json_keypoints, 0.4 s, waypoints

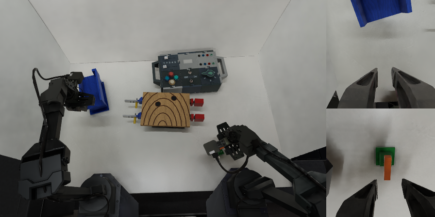R 174 -236 126, 2 0 -100, 94 34 2, 35. L 329 363 216, 0 0 -100, -8 -100 0, 18. Camera -20 32 1017, 39 -1 -92, -4 -100 -1
{"right": {"points": [172.3, -236.6, 246.0, 148.8, -245.6, 125.5, 200.2, -226.9, 126.5]}, "left": {"points": [329.2, 363.2, 336.0, 327.8, 344.1, 216.0, 330.8, 382.3, 216.0]}}

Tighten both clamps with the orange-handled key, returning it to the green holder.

{"right": {"points": [171.8, -236.7, 242.8, 145.7, -245.9, 122.7, 198.3, -227.1, 122.9]}, "left": {"points": [329.0, 363.2, 335.9, 327.7, 344.2, 215.9, 330.7, 382.2, 215.9]}}
